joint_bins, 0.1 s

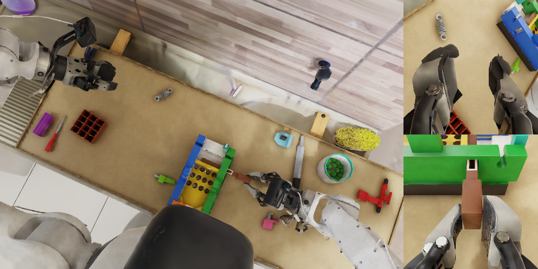R joints -137 33 113 -116 -29 -30 -31, 317 -78 71, 1 97 -26, 100 -1 1, 19. L joints 128 -3 -146 -97 -43 -30 -73, 388 332 208, 30 -77 -56, -63 -60 49, 29. Camera 189 1 1060, 19 8 -98, 40 -91 0

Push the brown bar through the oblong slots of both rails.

128 128 128 127 128 129 128 0 128 128 128 128 128 128 128 65
